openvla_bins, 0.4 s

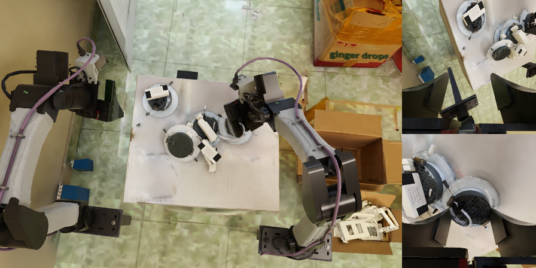R 117 -30 1037, -49 0 87, 79 -43 44, 75. L -251 -67 897, 45 -12 88, 88 24 -42, 86. Camera 1037, 0 -25 -97

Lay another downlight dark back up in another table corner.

133 123 120 128 128 128 99 128 128 128 128 128 128 255
